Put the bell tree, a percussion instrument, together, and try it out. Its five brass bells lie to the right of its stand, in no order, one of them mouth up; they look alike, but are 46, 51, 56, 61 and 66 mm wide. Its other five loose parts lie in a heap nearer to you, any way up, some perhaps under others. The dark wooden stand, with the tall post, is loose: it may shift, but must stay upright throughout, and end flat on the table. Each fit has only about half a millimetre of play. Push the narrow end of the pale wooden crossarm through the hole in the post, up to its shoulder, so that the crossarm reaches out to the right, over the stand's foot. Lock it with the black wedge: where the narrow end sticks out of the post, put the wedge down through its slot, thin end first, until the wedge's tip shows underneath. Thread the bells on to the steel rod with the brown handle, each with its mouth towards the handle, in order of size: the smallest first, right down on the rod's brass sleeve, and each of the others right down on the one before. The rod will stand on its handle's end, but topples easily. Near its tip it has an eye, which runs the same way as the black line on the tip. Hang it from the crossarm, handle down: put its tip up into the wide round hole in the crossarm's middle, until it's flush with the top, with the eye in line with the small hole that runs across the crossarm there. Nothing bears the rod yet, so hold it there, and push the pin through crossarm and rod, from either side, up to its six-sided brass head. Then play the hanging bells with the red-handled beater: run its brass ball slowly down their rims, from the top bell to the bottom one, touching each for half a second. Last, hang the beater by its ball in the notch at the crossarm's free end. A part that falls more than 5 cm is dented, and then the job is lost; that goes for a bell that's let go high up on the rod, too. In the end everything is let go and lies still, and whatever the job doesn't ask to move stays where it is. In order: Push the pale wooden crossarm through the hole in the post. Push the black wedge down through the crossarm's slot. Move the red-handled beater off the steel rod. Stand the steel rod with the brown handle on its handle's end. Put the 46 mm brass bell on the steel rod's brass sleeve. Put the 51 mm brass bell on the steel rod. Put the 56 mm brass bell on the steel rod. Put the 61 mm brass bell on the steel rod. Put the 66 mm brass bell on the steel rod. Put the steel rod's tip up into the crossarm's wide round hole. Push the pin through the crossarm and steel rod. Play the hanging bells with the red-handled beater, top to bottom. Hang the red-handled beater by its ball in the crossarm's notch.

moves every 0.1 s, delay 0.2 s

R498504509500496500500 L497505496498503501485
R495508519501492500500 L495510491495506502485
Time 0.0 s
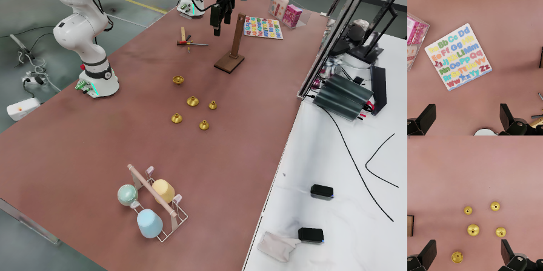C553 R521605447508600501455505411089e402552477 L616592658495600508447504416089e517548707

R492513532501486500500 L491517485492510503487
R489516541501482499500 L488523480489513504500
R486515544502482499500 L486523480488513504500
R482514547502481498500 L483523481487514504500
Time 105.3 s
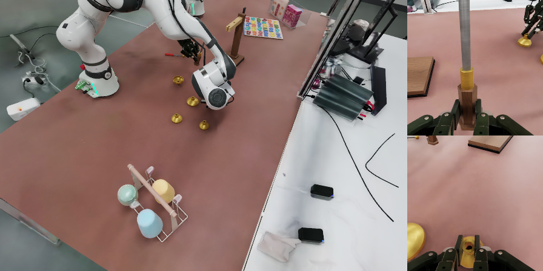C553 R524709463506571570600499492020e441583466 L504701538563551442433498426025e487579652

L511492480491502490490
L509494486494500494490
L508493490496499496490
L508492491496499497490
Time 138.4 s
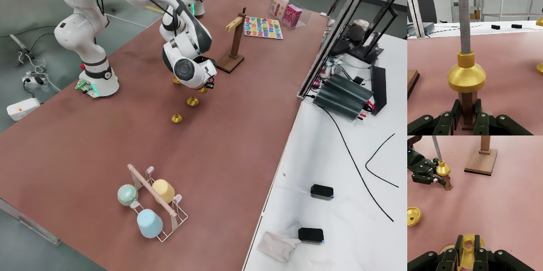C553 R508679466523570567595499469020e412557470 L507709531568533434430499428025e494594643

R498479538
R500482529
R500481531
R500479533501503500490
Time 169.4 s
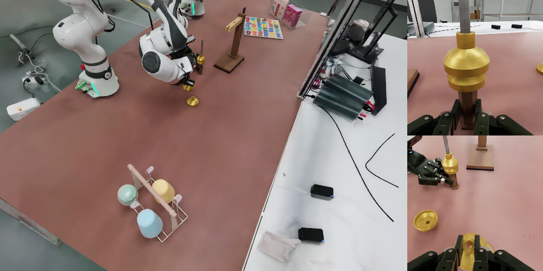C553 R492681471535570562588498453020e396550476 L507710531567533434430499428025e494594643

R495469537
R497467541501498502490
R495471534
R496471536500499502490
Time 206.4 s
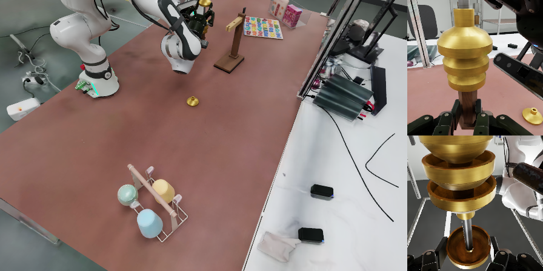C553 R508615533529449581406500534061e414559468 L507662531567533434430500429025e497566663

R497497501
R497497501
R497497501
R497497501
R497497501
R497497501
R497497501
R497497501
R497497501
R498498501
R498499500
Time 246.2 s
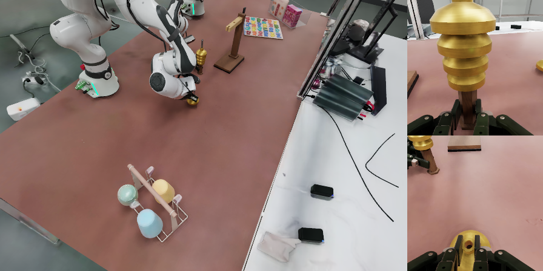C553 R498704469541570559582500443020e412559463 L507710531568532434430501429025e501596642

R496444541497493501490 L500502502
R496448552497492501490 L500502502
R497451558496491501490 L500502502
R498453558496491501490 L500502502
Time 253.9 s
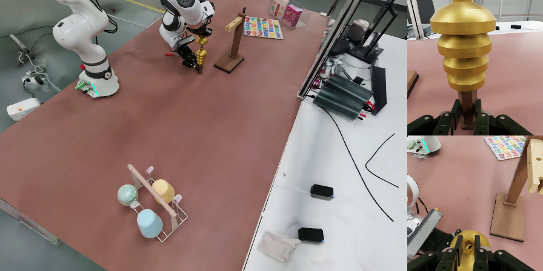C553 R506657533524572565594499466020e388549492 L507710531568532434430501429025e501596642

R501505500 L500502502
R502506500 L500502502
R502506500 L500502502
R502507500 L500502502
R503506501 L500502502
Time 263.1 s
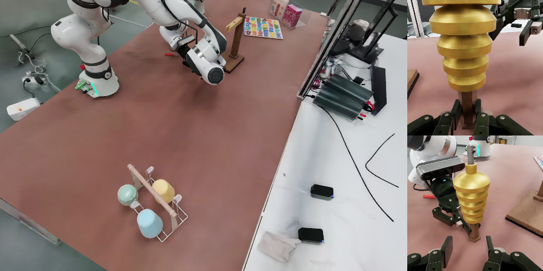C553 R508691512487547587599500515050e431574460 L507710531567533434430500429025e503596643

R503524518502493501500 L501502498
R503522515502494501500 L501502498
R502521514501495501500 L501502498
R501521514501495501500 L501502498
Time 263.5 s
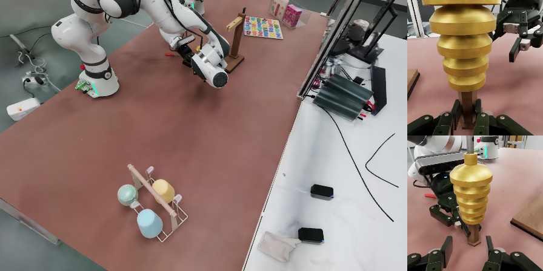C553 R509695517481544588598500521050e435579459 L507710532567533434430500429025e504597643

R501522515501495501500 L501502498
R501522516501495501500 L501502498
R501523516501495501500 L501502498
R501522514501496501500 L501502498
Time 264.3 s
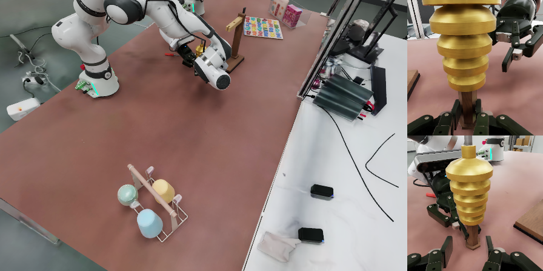C553 R509698520477542588597499525050e439583459 L507710532568532434430500429025e504597642

R500516508 L501502498
R501515508 L501502498
R502512506 L501502498
R503508503 L501502498
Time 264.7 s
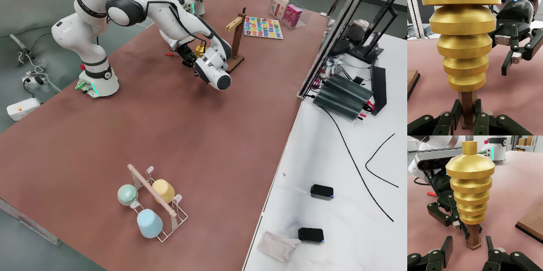C553 R508700521475542587596499528050e440585458 L507710532568532434430500429025e504597642

R503503500 L501502498
R502499498 L501502498
R501497498 L501502498
R499497499 L501502498
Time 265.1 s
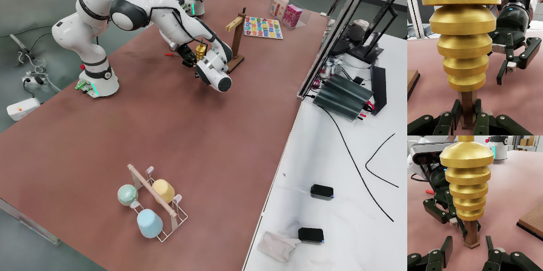C553 R509703522475541587596499528050e442588458 L507710532568532434430500429025e504597642

R498497499 L501502498
R497497499 L501502498
R497497499 L501502498
R497497499 L501502498
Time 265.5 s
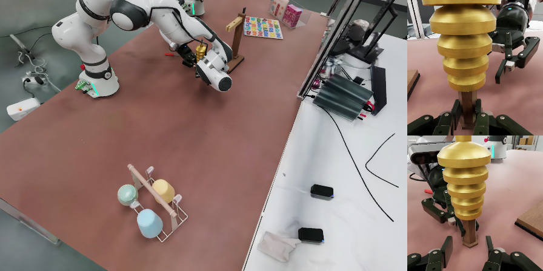C553 R509703522475542587596500528050e442588458 L507710532567532434430500429025e504597642

R497497499 L501502498
R497498499 L501502498
R497498499 L501502498
R496499499 L501502498
R496500500 L501502498
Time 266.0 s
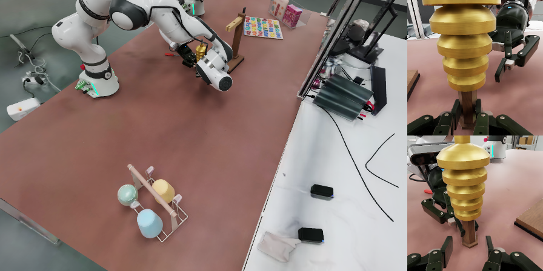C553 R510702522475542587596500527050e441587458 L507710532567532434430501429025e504597642

R497500500 L501502498
L501502498
L501502498
L501502498
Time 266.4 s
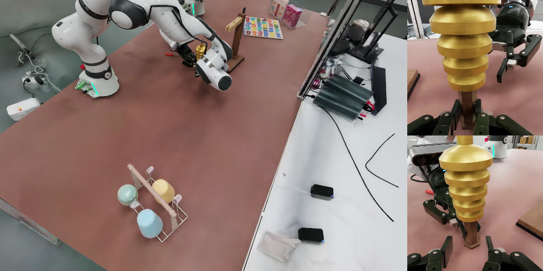C553 R509702522475542587596500528050e441587459 L507710532567532434430501429025e504597642

L501502498
L501502498
L501502498
L501502498
L501501499
L501500501
L501500501500500500525
L501500501500500500525
L501500501500500500525
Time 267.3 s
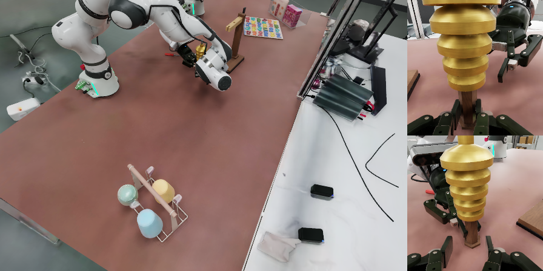C553 R509702522475542587596500527050e441587458 L507710532567532434430500429025e504597642

L501498499500500500516
L500490494
L500485491
L500484491
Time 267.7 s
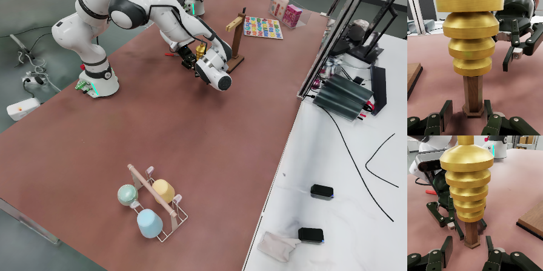C553 R509702522475542587596500528050e441587458 L507714534567534435430502429050e505598642

L500487492
L500491495
L499496498
hold
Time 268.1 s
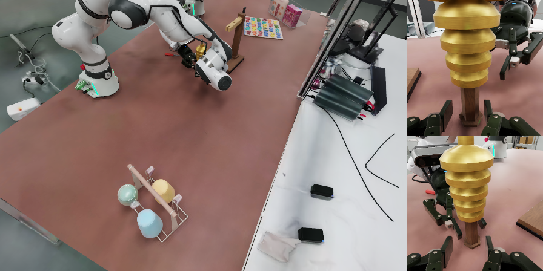C553 R509702522475542587596500528050e441587458 L507710532568533434430500428050e505597643

L499502501
R499502504 L494500505
R498503508 L490498510
R496505513 L481493519
R495508517 L474487528
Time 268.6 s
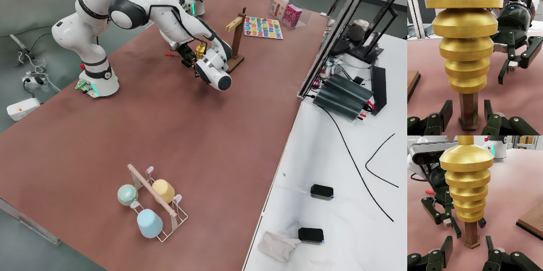C553 R509702522475542587596500528050e441586459 L506709532567532434430500429050e504596643

R494510520 L472479536503499500500
R494511522 L473473541506497501500
R495512524 L483476538513496503500
R496512524 L493482533519495503500
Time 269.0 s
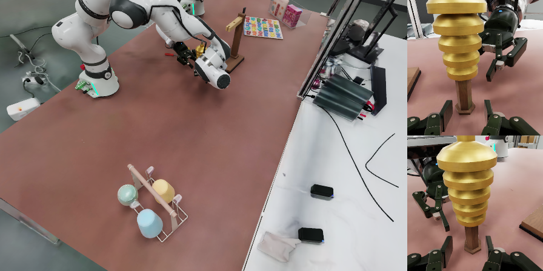C553 R507704526474543587596500528050e441586459 L497707538566534434429501430050e503592644

R497512523 L501489528524495505500
R498511521 L504497526526495506500
R500510517 L505501525527495507500
R501509515502502500500 L503503524527495508500
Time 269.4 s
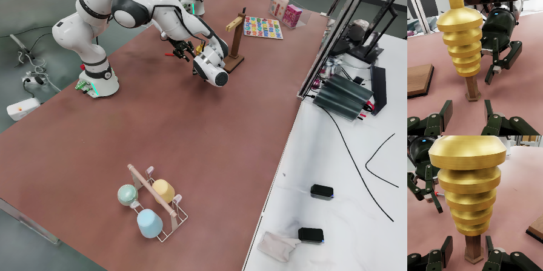C553 R505706532474544586596500529050e442586461 L494702545568548445431515429050e503585648

R503508512503502500500 L500503522527495508500
R503508511503502500500 L498502519527495508500
R504507509503502500500 L496502518526495509500
R504507508 L496502518526495509500
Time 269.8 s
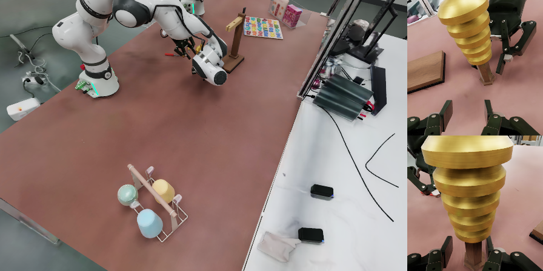C553 R504707534474544586596500529050e442586462 L495702552567564463433531432050e506582651

R504506508 L496502520526495509500
R504506508 L496503521527496509500
R503506506 L494505522527496510500
R503505504 L493507523527497512500
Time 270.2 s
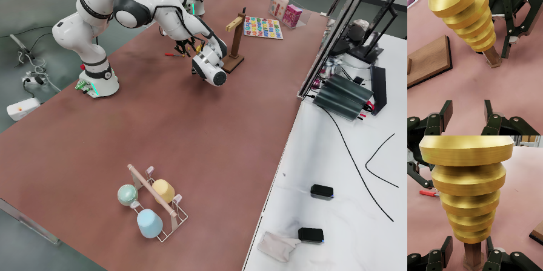C553 R504707535475543587596500528050e443587462 L495700558563575483432544441050e508581651

R503502502 L492508524527497513500
R504500500 L492508525527497514500
R504499498500500500460 L491508526525499515500
R504499498499500500460 L490507527523500516500
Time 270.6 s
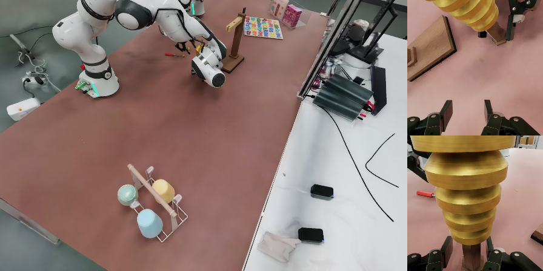C553 R504709536476542588596500527050e443588462 L494700565557582504429552453050e511583651

R502499498500499500460 L489506532518503518500
R500499499500499501467 L489504536514505520500
R499499500500499501476 L489503540508508522500
R499499500500499501476 L489502544502510523500
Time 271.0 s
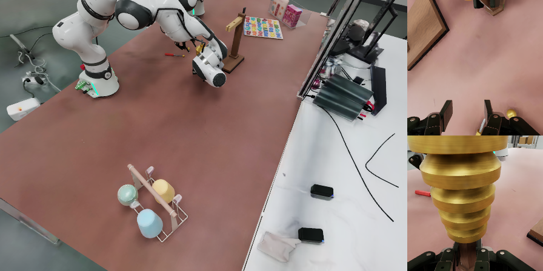C553 R505709536476542587596499527023e443588462 L492701572546587518420549467050e517584652

R499499500500499501476 L491500545496511522500
L494497546491511519500
L496494544487511516500
L499494540485511512500
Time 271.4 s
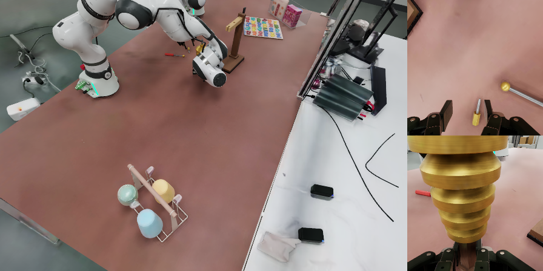C553 R505709536476542587596499527023e444588462 L488702580526596513407528476050e528579660

L502494531487508507500e507464545
L502495526488507505500e500469538
L502495519488506504500
L501494514489506503500
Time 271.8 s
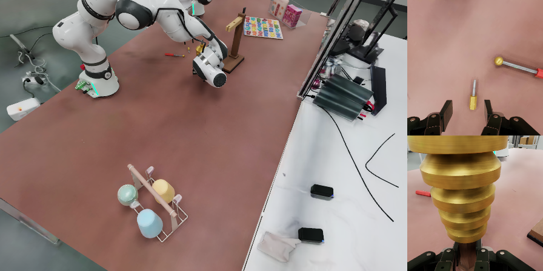C553 R505709536475542587596499527023e444589462 L487702590512599498402512482050e536571673

L502493513490504503500
L503493510492503502500
L503493509491502502500
L503493509491502503500
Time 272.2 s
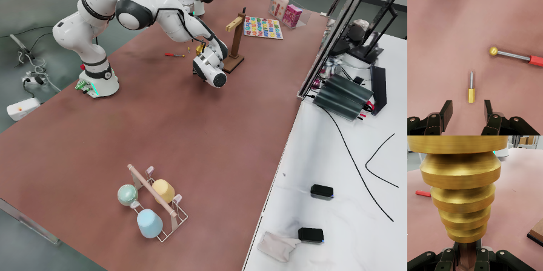C553 R505709536475542587596500527023e444589462 L486702593507599489401505488050e537567679

Re498500494 L502494508491501503500
Re498500494 L503494507494499501500
L504494504496498500500
L503493501497497499500
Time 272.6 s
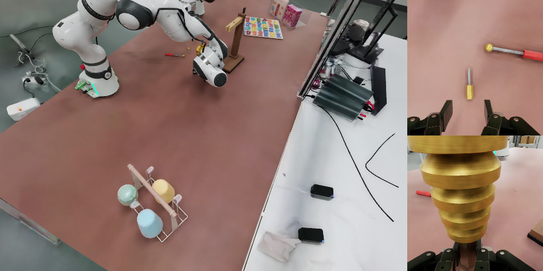C553 R505709536474543587596500528023e444589462 L486702596502598482400500492050e538566682

L502492498497497498500
L503493498497497498500
L504494499497498498500
L504496500
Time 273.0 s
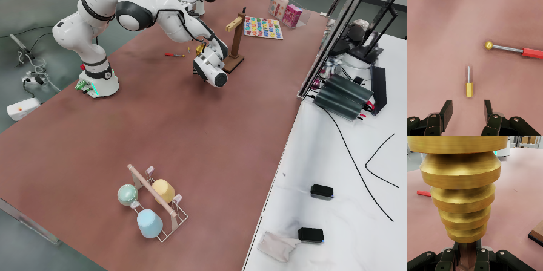C553 R505709536474542587596500528023e444589462 L486701596502598481400500491050e537565684

L503498501
hold
hold
L498501499
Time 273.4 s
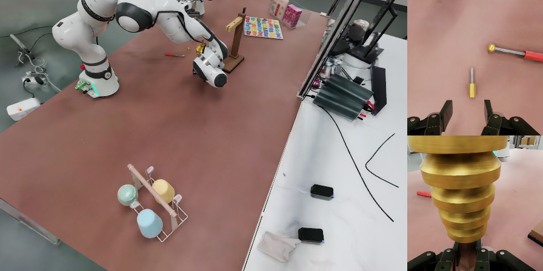C553 R505709536474541587596500528023e444590461 L487700596504598479401502490050e535563685

L498501498
L498501498
L498501498
L498501498
L498501498
L498501499
L498501499
L498501499
L498501499
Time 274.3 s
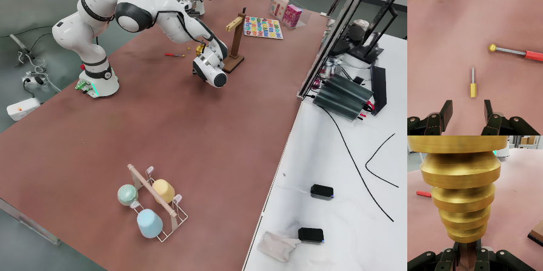C553 R505709536475542587596500528023e444589461 L487700596504598479401502490050e535562685

L498501499
L499501499
hold
hold
L501500498
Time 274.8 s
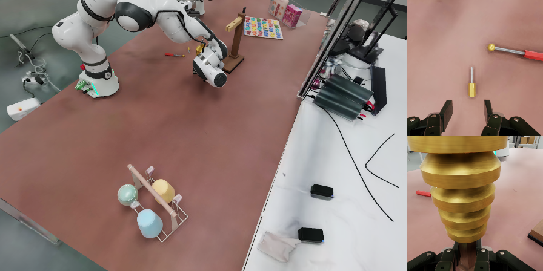C553 R505709536475542587596500528023e443589461 L486700596504598480400502490050e536563685

L501500498
hold
hold
hold
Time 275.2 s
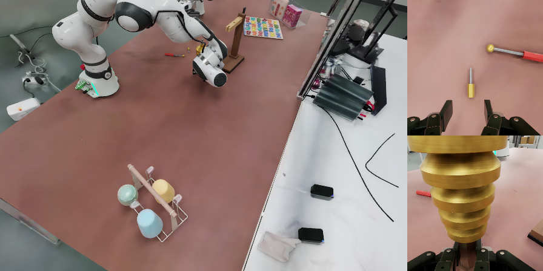C553 R505709536475542587596500528023e443589461 L486700596503598479401501490050e536563684

hold
L500508499
L499516496501499501500
L498521495
L496524495
L495521495
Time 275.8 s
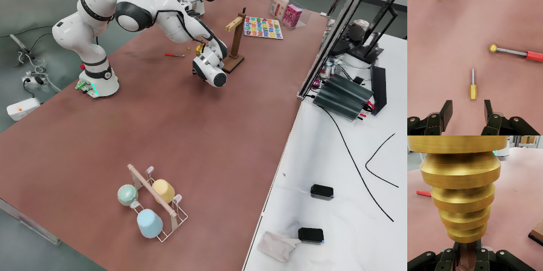C553 R505709536475542587596500528023e443589461 L488703595504598480401502490050e537565683

L495517496
L495511496
L496508496
L497505496
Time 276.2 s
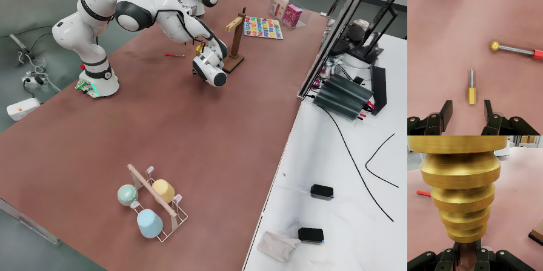C553 R505709536475542587596500528023e443589461 L487709595502598481401501490050e539569678

L498505497
L498505497
L498506497
L497507497
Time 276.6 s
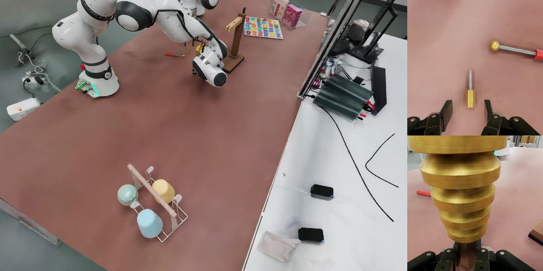C553 R505709536475542587596500528023e443589461 L487711594502598481401500490050e540571677

L497507497
L497507497
L497507497
L497505498
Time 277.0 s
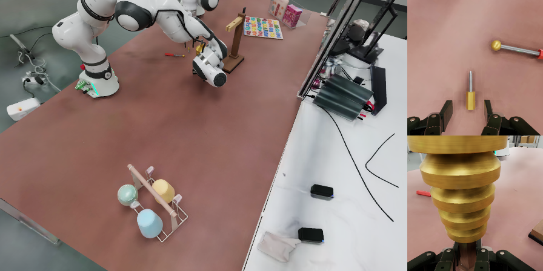C553 R505709536475542587596500528023e443589461 L487713594503598480401501490050e540572675

L497503498
L497501498
L497500498
L498499498
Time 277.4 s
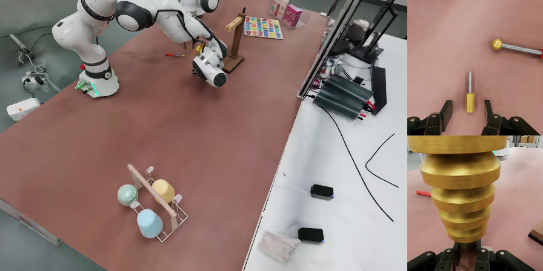C553 R505709536475542587596500528023e443589461 L487715594502598481401500490050e541574674

L498499498
L498499499
hold
hold
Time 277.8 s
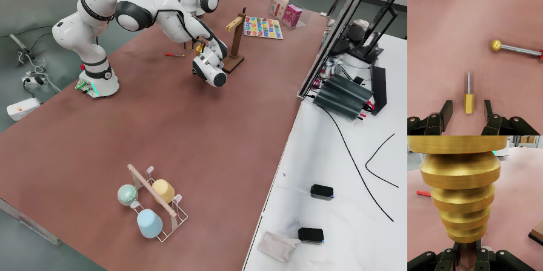C553 R505709536475542587596500528023e443589461 L486715593502598480401500489050e540574674

hold
hold
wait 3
L501499500499500499460
L501499500499500499460
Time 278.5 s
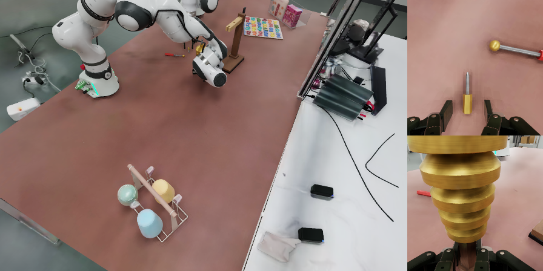C553 R505709536475542587596500528023e443589461 L486715593502598480401500489050e540574674

L501499500500500499460
L501499501500500500470
L501499501500500500487
L501499501500500500487
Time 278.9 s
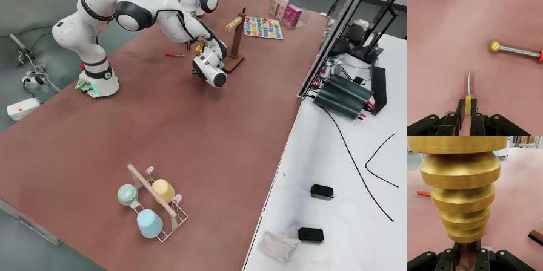C553 R505709536475542587596500528023e443589461 L486715593502598480401500489013e540574674

L501499501500500499487
hold
hold
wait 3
L500500502
